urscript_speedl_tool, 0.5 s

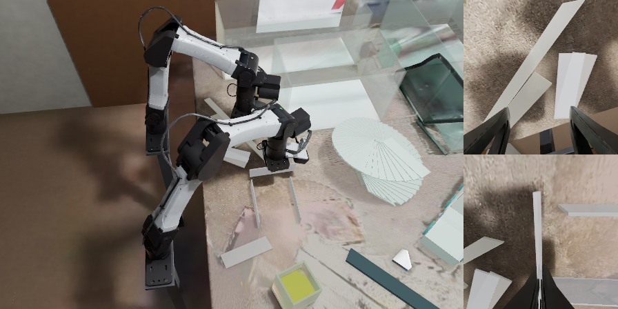R 131 1014 669, 2 100 3, 15 3 -99, 3. L 39 978 819, -2 100 -2, -27 -3 -96, 60. Camera 1082, 0 81 58, 100 0 0

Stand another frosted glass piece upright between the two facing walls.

speedl(in_tool([-0.001, -0.001, -0.001, 0.00, -0.01, 0.00]), a=5) # right
rq_move(255) # right
speedl(in_tool([0.000, 0.000, 0.000, -0.01, 0.01, 0.01]), a=5) # left
rq_move(98) # left
